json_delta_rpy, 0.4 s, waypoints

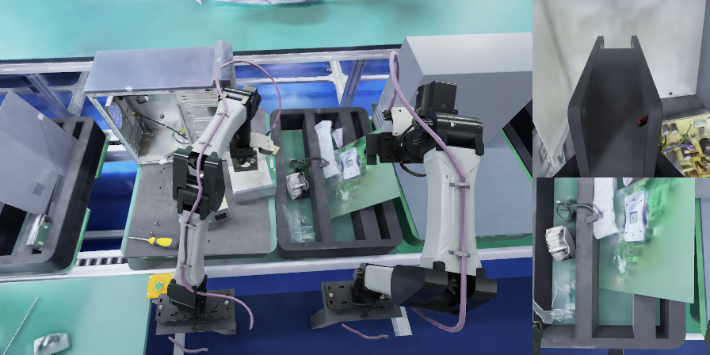R 277 -275 422, 48 1 -88, -2 -100 -3, 90. L 411 87 236, -2 6 -100, -100 -4 1, 25. Camera -111 38 1001, 50 -3 -86, -6 -100 0

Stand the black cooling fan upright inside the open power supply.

{"left": {"position": {"x": -48.6, "y": 23.2, "z": 60.0}, "rotation": {"roll": 0.5, "pitch": -0.3, "yaw": -0.3}, "grip": 0.22}}
